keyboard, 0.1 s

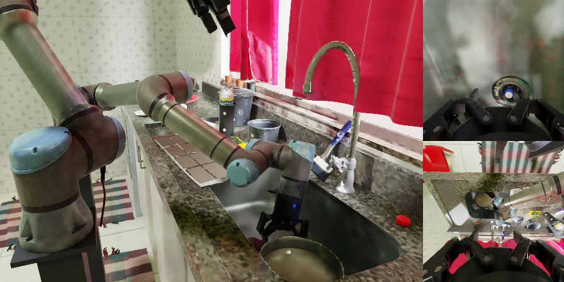R 20 0 659, 47 86 17, -34 0 94, 88. L 195 603 732, -19 95 -25, 97 23 12, 87. Camera 602, 0 34 94, 100 0 0

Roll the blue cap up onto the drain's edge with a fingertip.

L> a1 w1
